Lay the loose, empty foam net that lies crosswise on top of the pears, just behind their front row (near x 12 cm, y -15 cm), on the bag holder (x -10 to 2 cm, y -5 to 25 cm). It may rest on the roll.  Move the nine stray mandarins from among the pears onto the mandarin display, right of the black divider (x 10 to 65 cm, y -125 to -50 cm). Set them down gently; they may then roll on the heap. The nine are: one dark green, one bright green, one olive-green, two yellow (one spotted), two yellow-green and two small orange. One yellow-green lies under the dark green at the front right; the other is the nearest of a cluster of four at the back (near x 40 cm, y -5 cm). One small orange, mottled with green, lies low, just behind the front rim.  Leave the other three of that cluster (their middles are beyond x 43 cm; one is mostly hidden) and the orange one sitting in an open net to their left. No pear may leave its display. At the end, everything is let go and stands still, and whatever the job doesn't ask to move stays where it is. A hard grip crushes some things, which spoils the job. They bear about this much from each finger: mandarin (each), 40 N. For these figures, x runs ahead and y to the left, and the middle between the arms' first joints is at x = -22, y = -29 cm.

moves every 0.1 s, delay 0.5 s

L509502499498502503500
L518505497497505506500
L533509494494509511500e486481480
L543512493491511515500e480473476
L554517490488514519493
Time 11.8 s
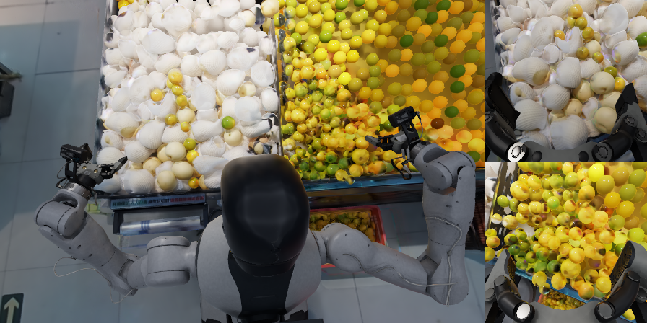C573 R611718345466558574590497543121e636715226 L389717328532530590595497468121e401755227

L561518489488515520493
L564518489488516521492e469452500
L563518489488517522495e464437508
L562520488486518522494
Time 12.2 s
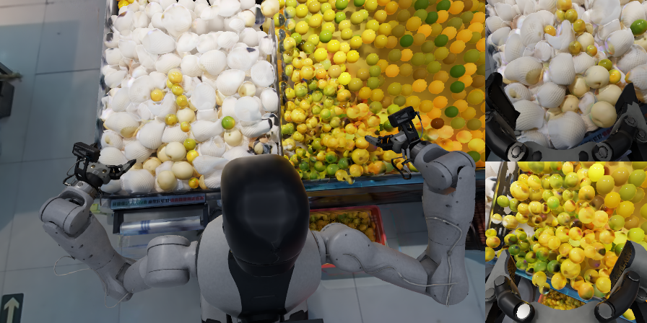C573 R611718345466558574590497543121e636715226 L399718327535539585591504460121e397751224

L562520488486518521500
L558522490487517522494
L553524493489516523500
L546529497490515522494
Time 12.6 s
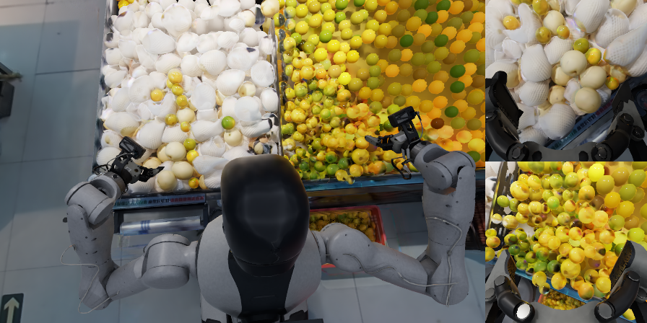C573 R611718345466558574590497543121e636715226 L423724324537563568578519440112e387734223

L540534499490515521500
L531535502490513517500
L525533505492511515500
L517525505494507511500
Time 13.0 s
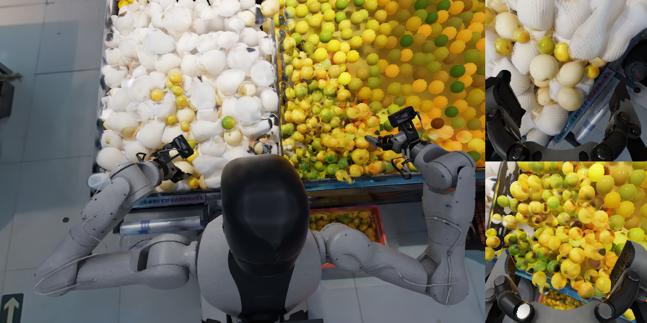C573 R611718345466558574590497543121e636715226 L448732322530584546554524420106e378700238

L513519504495505507500
L507509503498503503500
L503503501
hold
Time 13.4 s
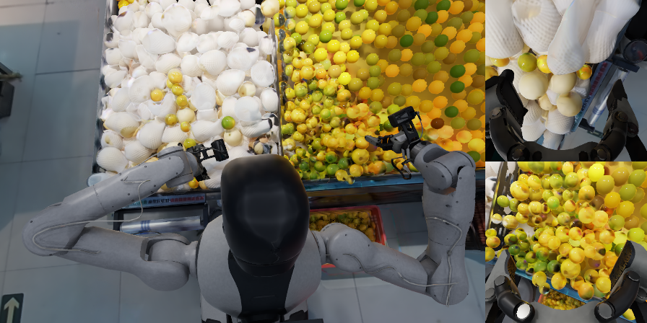C573 R611718345466558574590497543121e636715226 L463744323514595529531523408101e389668262

hold
hold
L501510503
L502520505
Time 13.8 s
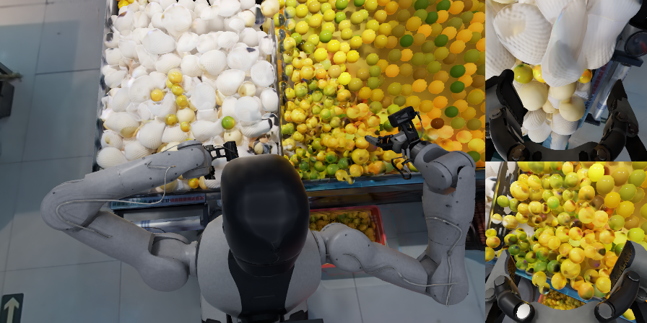C573 R611718345466558574590497543121e636715226 L467750325507597523524520405101e399662274

L501532506
L501537508
L500532506
L500525504
L500514502499499500460
L499506500499499501460
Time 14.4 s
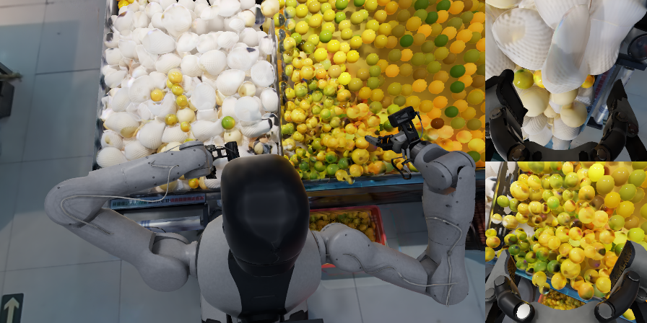C573 R611718345466558574590497543121e636715226 L469755327507597524523522405101e400663276

L499501500500500500460
L499501500500500500460
L499501500500500500460
L499501499500500500460
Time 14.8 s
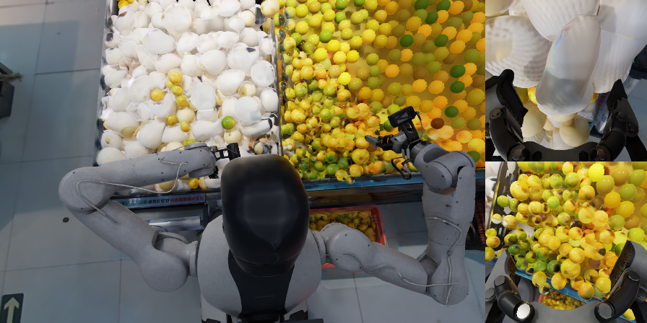C573 R611718345466558574590497543121e636715226 L469766329507597523523521405095e403667283

L499501500500500500460
L499490499499499503490
L499480498499498505490
L500462497499498508490
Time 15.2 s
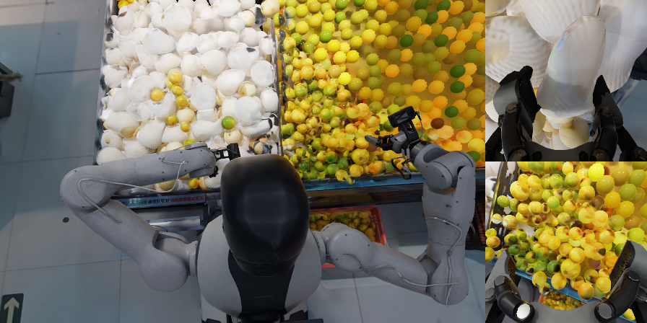C573 R611718345466558574590497543121e636715226 L469767329507597523523521405067e403667283

L497451495498497511490
L479454492498496510490
L460465487498496509490
L443484483497495506490
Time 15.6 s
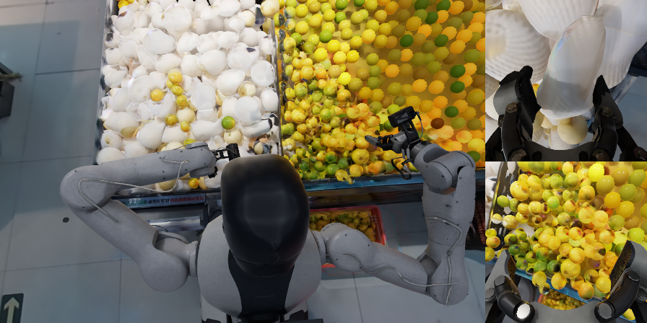C573 R611718345466558574590497543121e636715226 L468765328504598521524520405067e404666283

L437497481498495504490
L434504479497495503490e461515451
L435504478497496502490e465520448
L437509476499496501490
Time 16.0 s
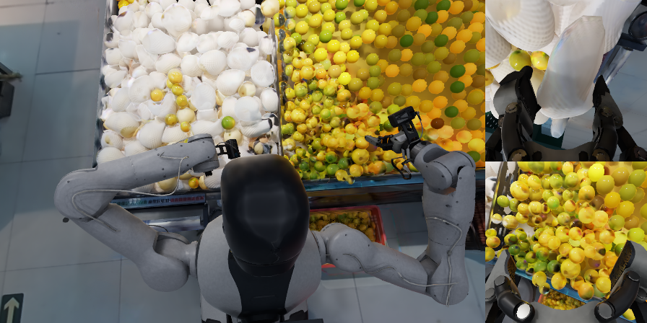C573 R611718345466558574590497543121e636715226 L462749324489598516526518405067e405659277

L442517472500497499490
L452527466499498495490
L459533463499499491490
L456543455500501487490e527460414
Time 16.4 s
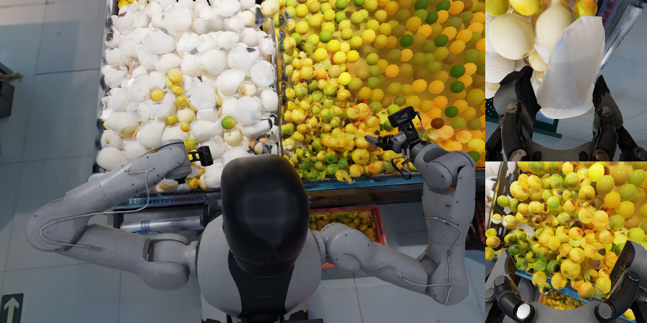C573 R611718345466558574590497543121e636715226 L436747315481598510530515406066e390666259

L449553442499500483490e534462408
L451565434503500482490e535478409
L456574430507500482490e533490419
L473583437511502487490e521502444
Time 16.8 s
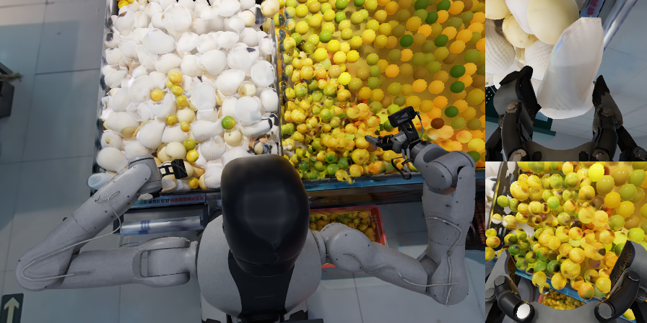C573 R611718345466558574590497543121e636715226 L416754305482598508532514406066e380680237

L487588447515504491490e506510473
L503586460514507493490e491518500
L511579470511508493490
L513559478505505494490
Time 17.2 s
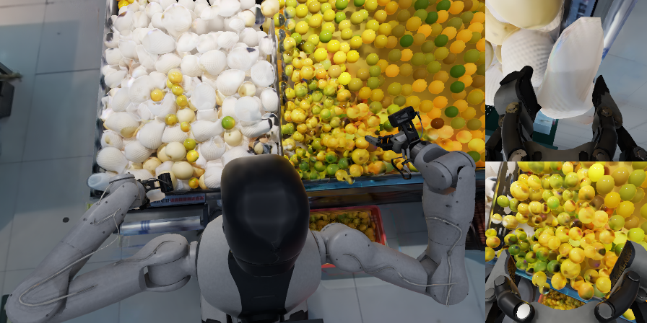C573 R611718345466558574590497543121e636715226 L403767296491599514529516406066e386671220

L506539490503503498490
L503527496
L501522497
L500512499
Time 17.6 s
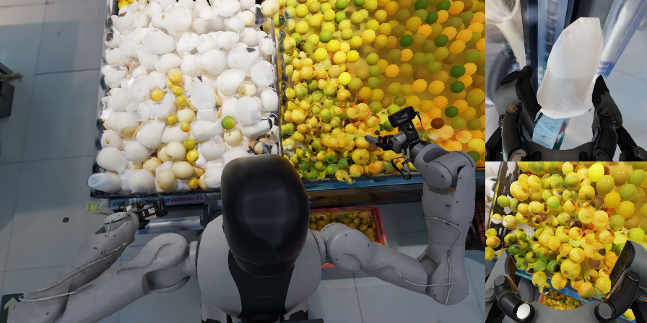C573 R611718345466558574590497543121e636715226 L397795285499594535526534409065e388674212

L501504500
hold
hold
L500500500500500500518
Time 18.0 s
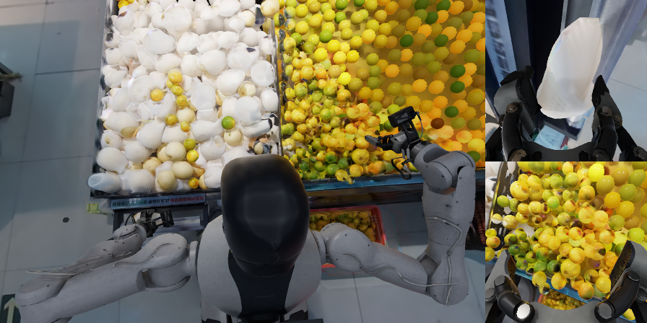C573 R611718345466558574590497543121e636715226 L400810281504592539523537410065e382683219

L500499500500500500518
L500499500500500500515
hold
hold
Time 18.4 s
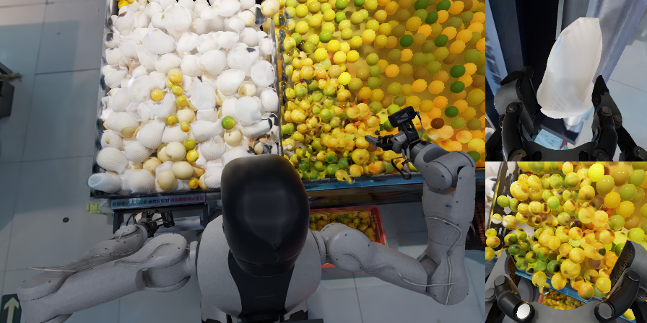C573 R611718345466558574590497543121e636715226 L400812281504592538523537410065e381685220

hold
hold
L499490498499499499500
L498480495
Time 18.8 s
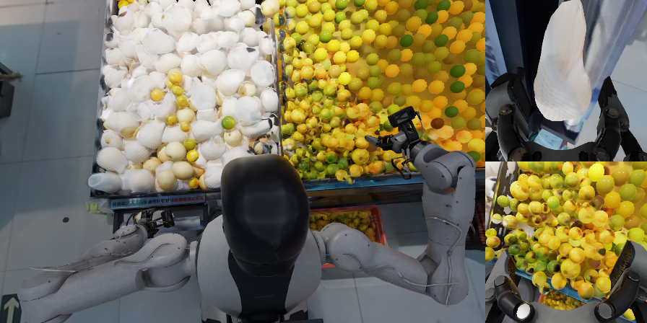C573 R611718345466558574590497543121e636715226 L400812281504592538523537410081e381685220

L496464497498496500500
L496453497496494500500
L496441509495491498500
L495435516493488497500e529467478
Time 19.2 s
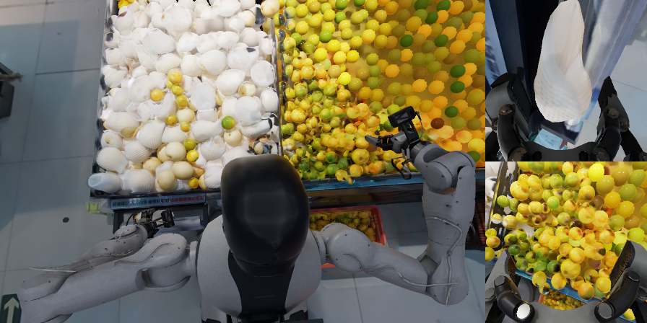C573 R611718345466558574590497543121e636715226 L400812280504593538523536410081e382684219

L496432527495487498493e523475486
L498434529495487499493
L503440541499486500492
L505445550502485502495
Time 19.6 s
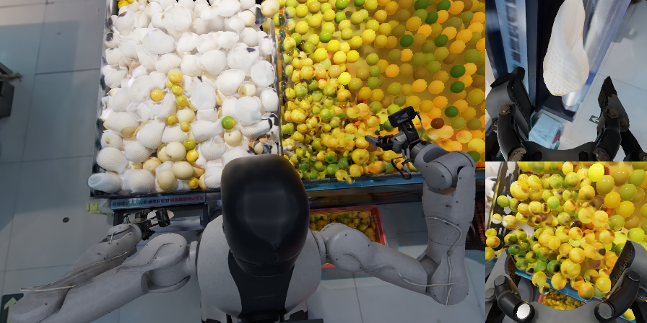C573 R611718345466558574590497543121e636715226 L399797277504595531531529409081e389673211

L511455555503486499494
L515461558504487497500
L520468560503486496494
L525472560503486495495
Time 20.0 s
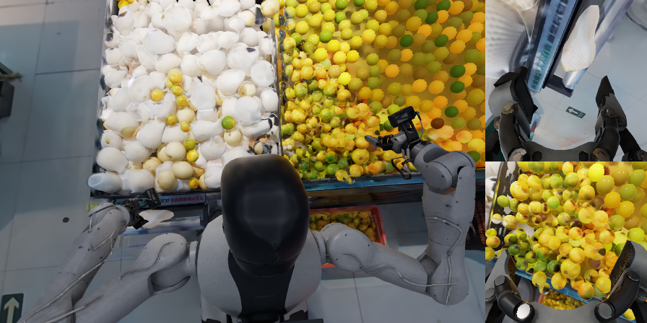C573 R611718345466558574590497543121e636715226 L398771286503597522551517416075e397664207

L532478560504486494493
L535482559504486494495
L540487557503486493494
L542490559502485494500e530458566
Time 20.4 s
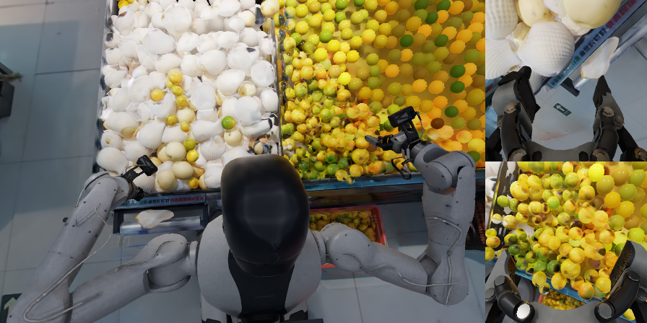C573 R611718345466558574590497543121e636715226 L402753308500597526569519430068e391666217

L543494560502486496494e539460567
L540496557501486497500
L525508554501488497495
L514518554502490497500
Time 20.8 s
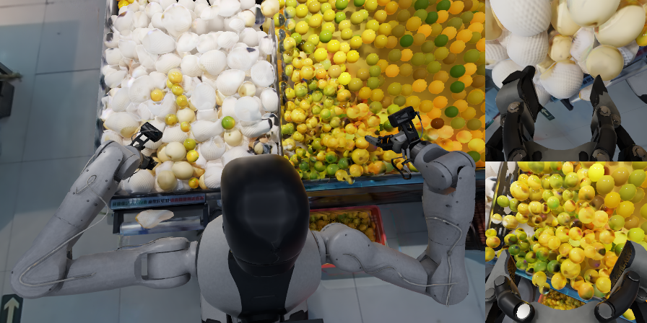C573 R611718345466558574590497543121e636715226 L412744331500595531584517448061e383673239

L496529539500493498500
L487533528500497500500
L484528517
L486522510
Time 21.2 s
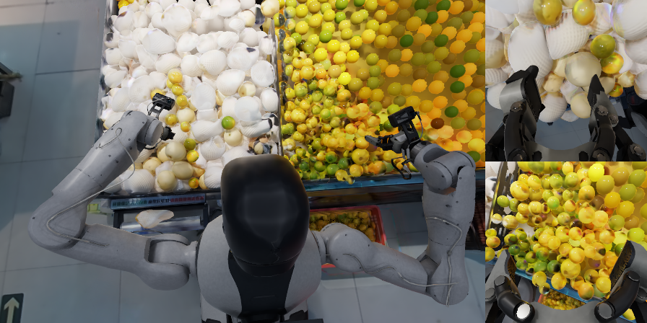C573 R611718345466558574590497543121e636715226 L427741356500594535594512468055e395661264

L492511506
L496505502
Le497504500
Le497504499
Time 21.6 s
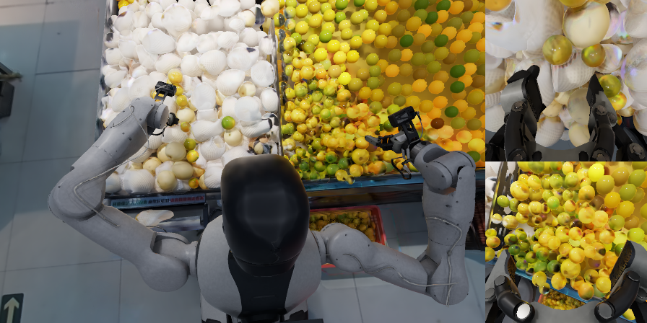C573 R611718345466558574590497543121e636715226 L426751370499593537596510475053e401664278

hold
hold
hold
L498506502
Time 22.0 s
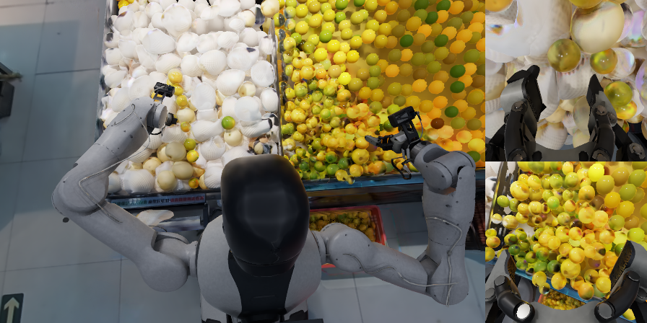C573 R611718345466558574590497543121e636715226 L423755372499593536596511475053e401666280

L498512505
L499521509
L500526511
L500525509
L500521507
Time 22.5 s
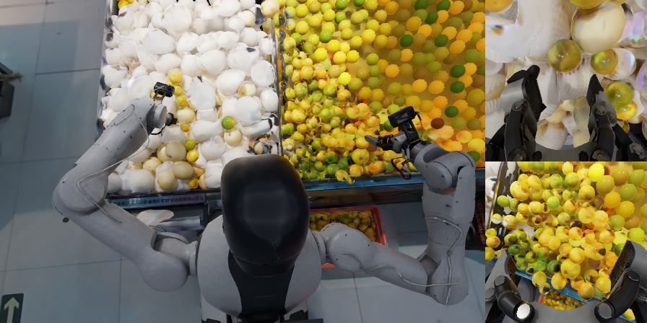C573 R611718345466558574590497543121e636715226 L423755373499593536596511476053e401667281

L501512505
L501506502
L500504499499500499474
L500504499499500499474
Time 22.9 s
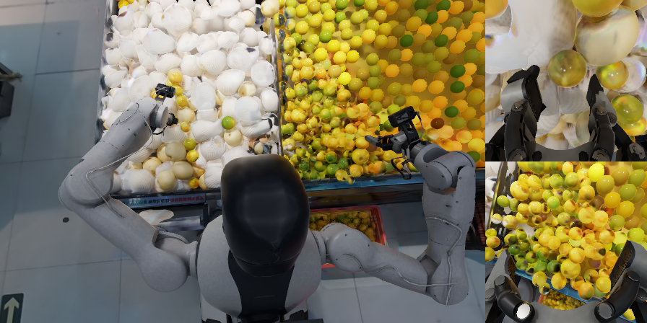C573 R611718345466558574590497543121e636715226 L422763376499593536597511476053e402670285

L499503499499500500482
L499502498500500500485
L499496496500500500485
L499491494499500500485
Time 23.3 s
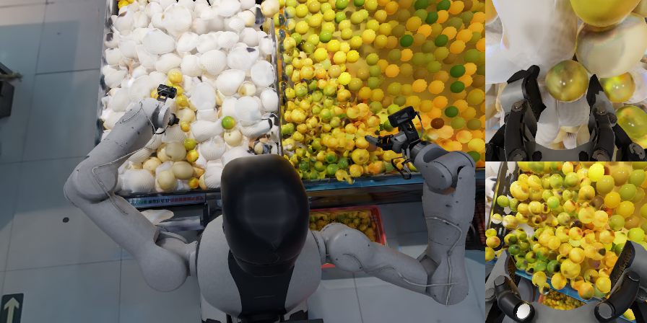C573 R611718345466558574590497543121e636715226 L422767378499593537596511476049e403673287

L499484492
L501478492
L501473492
L501472491
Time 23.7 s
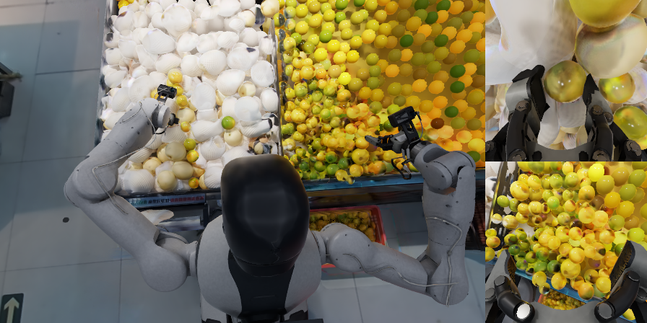C573 R611718345466558574590497543121e636715226 L422767378500593537597510476043e403673287

L500482495
L500493499
hold
hold
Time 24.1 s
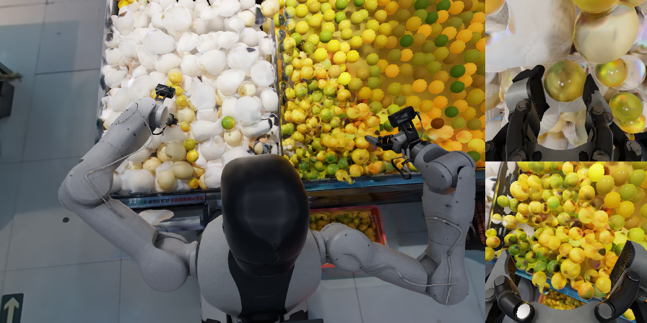C573 R611718345466558574590497543121e636715226 L422761375499594535596510476043e401670284

hold
L505492496
L510484492
L522473485501501500490
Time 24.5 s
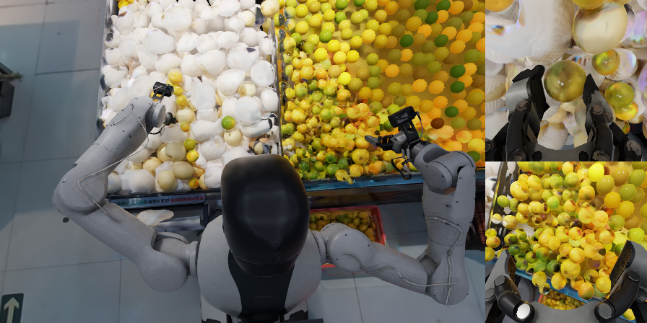C573 R611718345466558574590497543121e636715226 L423755373500593536597510476043e400667280

L532465480502502500490
L548468477502507500490
L558474475502510500490
L565487475502513500490
L567496477503515500490
L568503478503515500490
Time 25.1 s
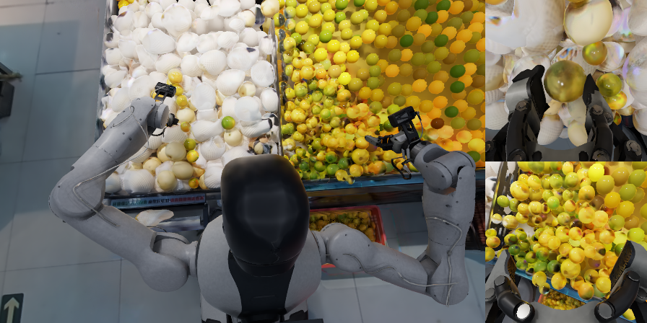C573 R611718345466558574590497543121e636715226 L428748368499594535597510476043e401664278

L568505478502515500490e521498518
L568505477502516501490e524500520
L568505477502516500490
L569506478502516500490
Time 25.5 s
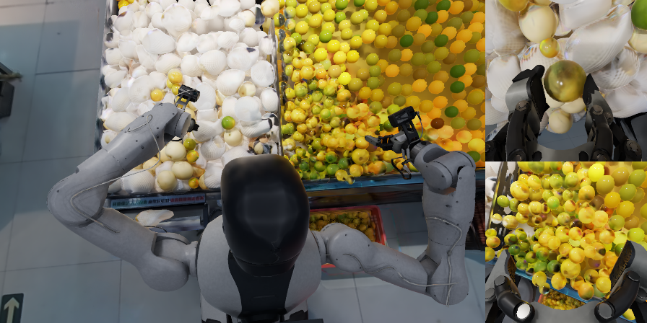C573 R611718345466558574590497543121e636715226 L451740360504592538592511463043e405658276

L568507478502515500490
L568508480503515500490
L568510481502515500490
L568513482502515500490
